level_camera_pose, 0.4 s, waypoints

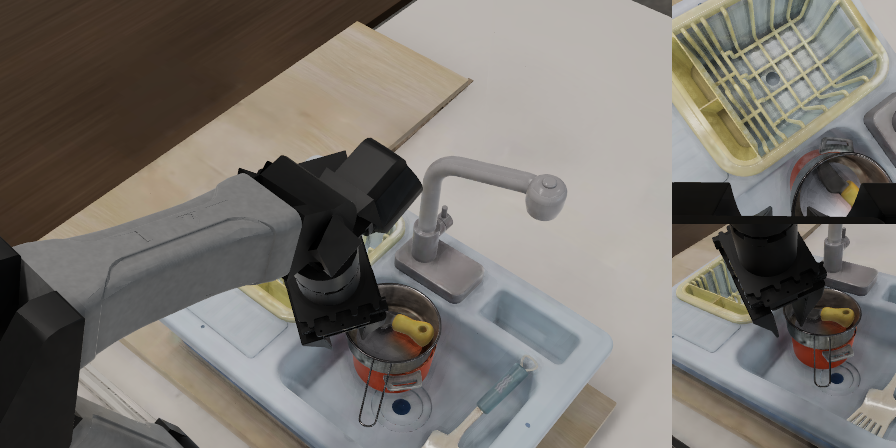R 9 709 475, 4 90 42, 96 -15 23, 30. Camera 812, 0 75 66, 100 0 0
R502677369504590542596485523030

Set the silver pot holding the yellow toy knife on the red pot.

R502666369505590543596484523047
